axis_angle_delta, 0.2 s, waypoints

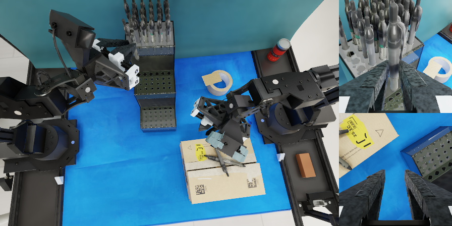R -55 -94 256, -16 40 -90, 52 81 27, 21. L 136 79 414, 71 -63 -31, -65 -76 5, 9. Camera -146 18 779, 29 -3 -96, -11 -99 0

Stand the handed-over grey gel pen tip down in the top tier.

right position: -1.4 -1.8 -2.4; rotation: -0.49 -0.13 0.86 12.3; gripper: 2.3
left position: 1.9 2.0 0.8; rotation: 0.82 0.20 -0.54 2.6; gripper: 0.0
